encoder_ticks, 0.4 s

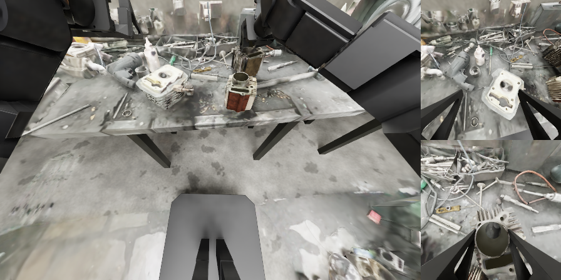R joints -76 23 67 -76 -65 -33 66, 762 -111 122, 62 17 -77, 25 -97 -2, 56. L joints 61 -48 -41 120 47 46 -89, 592 260 209, 76 -7 -65, -9 -100 1, 99. Torso joints 100. Base. Camera 215 24 333, 50 1 -87, 2 -100 1
1180,2313,2812,1181,1303,1667,2794,56,2742,1500,1584,3413,2578,2569,1030,99,100,0,0,2048

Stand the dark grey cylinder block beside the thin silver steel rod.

1197,2312,2815,1182,1306,1668,2779,16,2742,1500,1584,3413,2578,2569,1030,99,100,0,0,2048
